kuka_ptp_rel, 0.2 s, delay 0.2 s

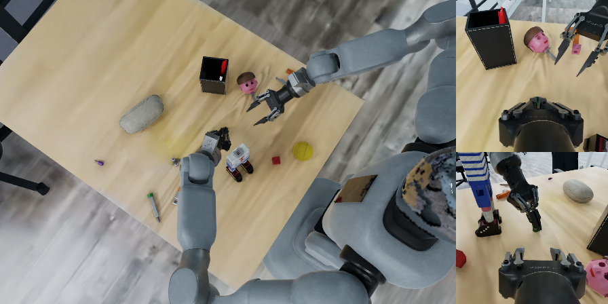R joints -22 23 -54 103 50 -5 -17, 437 -136 49, 40 70 -59, 87 -50 0, 53. L joints 9 -53 58 -83 -46 23 27, 493 -58 22, 14 -69 -71, -98 -19 -1, 5. Camera 251 250 1356, 14 -18 -97, -82 -57 -1

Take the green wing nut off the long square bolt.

R: GRIP(54.1)
L: PTP_REL {A1 0.01, A2 -0.09, A3 -0.03, A4 0.17, A5 -0.06, A6 -0.01, A7 -0.05}
L: GRIP(24.7)
